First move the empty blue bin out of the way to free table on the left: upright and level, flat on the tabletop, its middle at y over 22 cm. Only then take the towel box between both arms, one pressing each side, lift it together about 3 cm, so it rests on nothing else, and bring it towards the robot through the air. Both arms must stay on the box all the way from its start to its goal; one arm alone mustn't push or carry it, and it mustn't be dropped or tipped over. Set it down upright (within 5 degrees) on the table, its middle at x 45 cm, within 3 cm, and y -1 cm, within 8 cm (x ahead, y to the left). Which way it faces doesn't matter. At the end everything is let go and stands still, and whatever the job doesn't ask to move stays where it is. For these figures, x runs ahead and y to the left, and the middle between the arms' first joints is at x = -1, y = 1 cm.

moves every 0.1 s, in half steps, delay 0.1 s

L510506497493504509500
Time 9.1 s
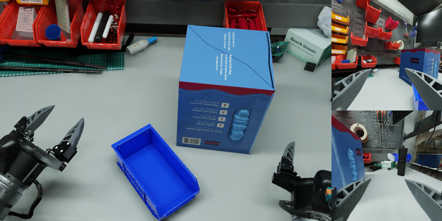C551 R578639339529505596596500471077e617600235 L451628354552481583583492445077e432658218

L517512493485508517500
L523512490482512523494
L525514490478514526494
L527512488478514528493
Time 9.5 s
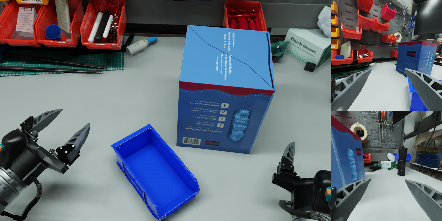C551 R578639339529505596596500471077e617600235 L455631352559497581580495441073e425656219

L529510488480514528500
L529512488480514528495
L531512490478516528500
L531512490478516528495
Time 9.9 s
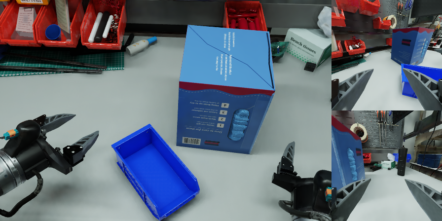C551 R578639339529505596596500471077e617600235 L460635350565523573575499434066e411651225

L531510488480516528500
L531514488480516526495
L529514490478514526500
L518508495487508515500e453452542
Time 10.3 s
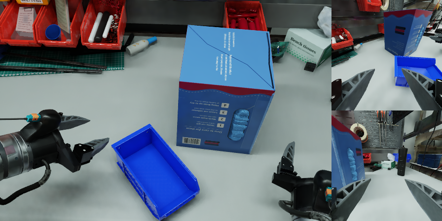C551 R578639339529505596596500471077e617600235 L466638348565546560567501426060e399643238

L516504495491508513500e448438532
L513516491485508517500
L515512493487510517500
L508512495491506513500
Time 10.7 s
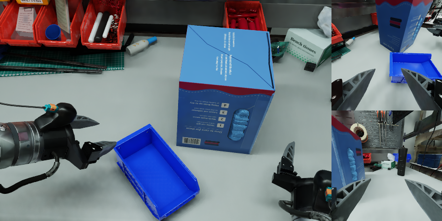C551 R578639339529505596596500471077e617600235 L470639346563558551562501422060e388630246

L506510498491504511494e470434524
L508510495491504511494
L508510497491506513500
L510510495489506513500e483424537
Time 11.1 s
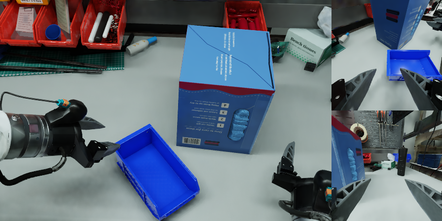C551 R578639339529505596596500471077e617600235 L472641345561566545559500419054e382617252

L502506498493504511500e488440523
L498504500
hold
hold
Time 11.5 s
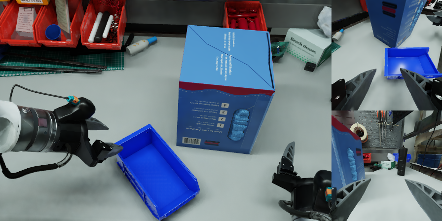C551 R578639339529505596596500471077e617600235 L473642345558571541557500418054e381609257

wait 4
L517522511500498500500
L534542521
L544548521498500498489
L538542523500498498489
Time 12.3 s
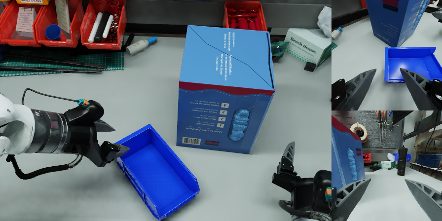C551 R578639339529505596596500471077e617600235 L477647348557571541558500418052e383612260

L532534520500500500480e512506525
L529528514500500500485e508494521
L511514509500500500463
L504506502500500500470
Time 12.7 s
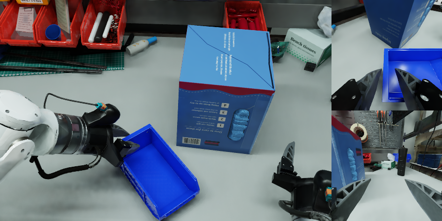C551 R578639339529505596596500471077e617600235 L482654351557571541559500419024e386615264

L504498502500500500484
hold
L504498502
L504500500
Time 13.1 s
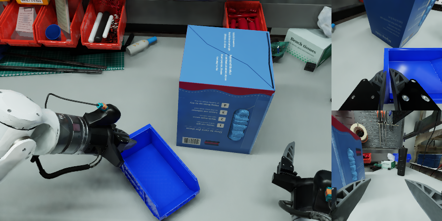C551 R578639339529505596596500471077e617600235 L482654351557571541559500419003e386614265

L498486500
L494470500
L486452503
L478446506e484454497
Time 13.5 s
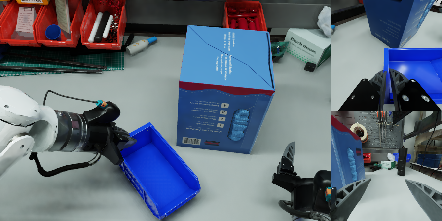C551 R578639339529505596596500471077e617600235 L482651351557571540558499419003e386613265

L484466505e486462495
L490490505
hold
L496498502
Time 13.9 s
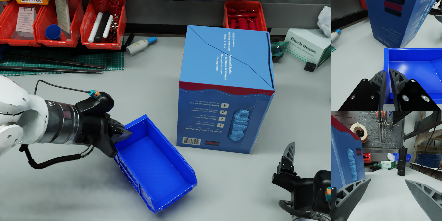C551 R578639339529505596596500471077e617600235 L481645351557571541558500419003e384609265

L496498500
hold
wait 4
L470500502
L440500505
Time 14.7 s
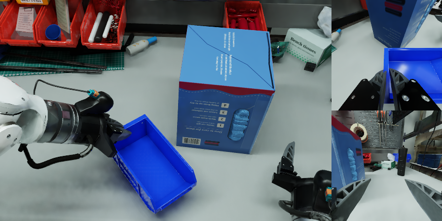C551 R578639339529505596596500471077e617600235 L479645351557571541558500419003e383608264

L444504508
L448504504
L438502503e481460465
L424504508
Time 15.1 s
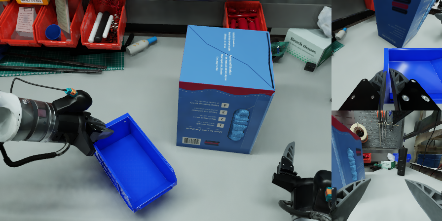C551 R578639339529505596596500471077e617600235 L468644352558571541558500418003e380601258

L424504508
L426502508
L426504508
L426504506
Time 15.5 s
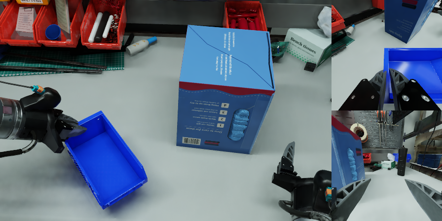C551 R578639339529505596596500471077e617600235 L454644353557571541558500419003e377595252

L424506506
L426506508
L426508508
L430510505
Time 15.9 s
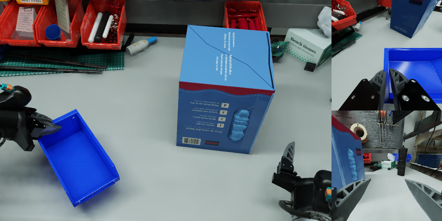C551 R578639339529505596596500471077e617600235 L438645355558571541558500418003e376592248

L438510505
L454518504
L466524503
L472524500
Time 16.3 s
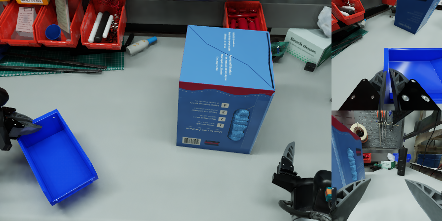C551 R578639339529505596596500471077e617600235 L428647356557571541558501419003e376591248

L478520500
L486512501
L496514498
L500516500
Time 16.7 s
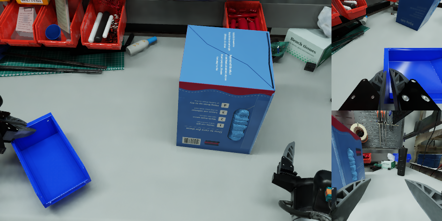C551 R578639339529505596596500471077e617600235 L425649356557571541559500419003e376591248

L500520498
L500518500
L502518500
L502514500
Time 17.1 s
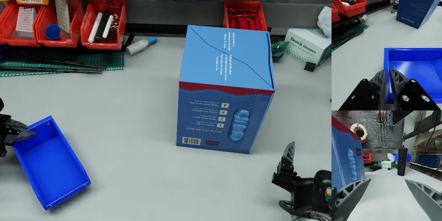C551 R578639339529505596596500471077e617600235 L424653356556571542559501419003e376591248

L504510500500502498536
L504506502500502498536
L504506500500500498526
L506506500500500500507
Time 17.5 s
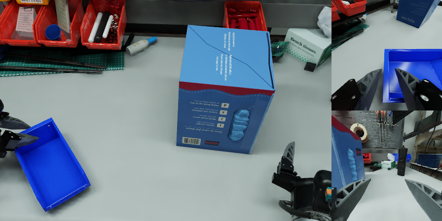C551 R578639339529505596596500471077e617600235 L424653356557571542558500419034e376592248

L504506498
L500504498
hold
hold
